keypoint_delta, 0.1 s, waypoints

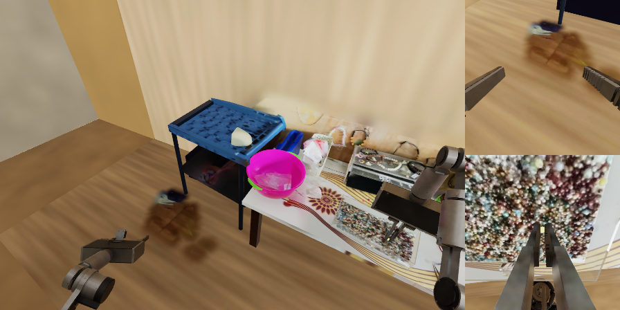R 472 616 384, 1 100 -1, 76 -1 -64, 5. L -381 747 472, 1 66 75, 100 2 -3, 92. Base. Camera 641, -1 61 79, 100 1 0

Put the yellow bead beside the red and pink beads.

R504471526504499499496499506 L500500500 B500500500
